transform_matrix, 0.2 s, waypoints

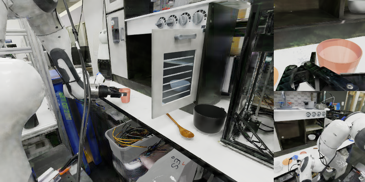R 596 289 72, 89 -40 -20, -41 -91 1, 88. Camera 63 -335 384, 67 65 -35, 69 -73 -3
matrix: 0.186 -0.408 0.894 0.596 -0.069 -0.913 -0.402 0.289 0.980 0.013 -0.198 0.072; gripper: 0.088

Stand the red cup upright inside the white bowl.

matrix: 0.199 -0.396 0.896 0.607 -0.078 -0.918 -0.389 0.291 0.977 0.007 -0.214 0.063
